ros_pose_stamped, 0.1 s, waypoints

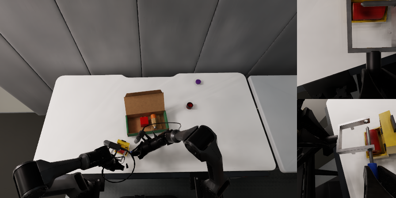R 167 75 59, -19 79 -58, 75 -27 -60, 14. L 99 180 86, 2 1 -100, -33 -94 -2, 18. Camera -46 5 1025, 49 -1 -87, 0 -100 1
right_pose: {position: {x: 0.1665, y: 0.0748, z: 0.0587}, orientation: {x: -0.788, y: -0.414, z: -0.113, w: 0.442}}
right_gripper: {position: 0.0145}
left_pose: {position: {x: 0.0993, y: 0.1798, z: 0.0856}, orientation: {x: -0.986, y: 0.167, z: -0.007, w: 0.007}}
left_gripper: {position: 0.0178}

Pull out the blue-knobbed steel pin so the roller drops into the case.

right_pose: {position: {x: 0.1785, y: 0.1028, z: 0.0607}, orientation: {x: -0.785, y: -0.417, z: -0.109, w: 0.446}}
right_gripper: {position: 0.0001}
left_pose: {position: {x: 0.1013, y: 0.1778, z: 0.0876}, orientation: {x: -0.985, y: 0.170, z: -0.006, w: 0.004}}
left_gripper: {position: 0.0032}
